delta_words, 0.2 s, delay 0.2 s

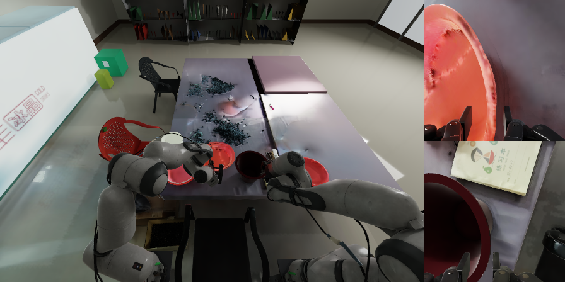R 304 902 514, -9 94 32, 24 33 -91, 30. L 4 1051 649, 17 78 60, -14 62 -77, 40. Camera 1096, 0 76 66, 100 0 0

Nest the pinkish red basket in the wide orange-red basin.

R right 0 L left 26 up 72 near 34 tipnear 6 ccw 6 open 1
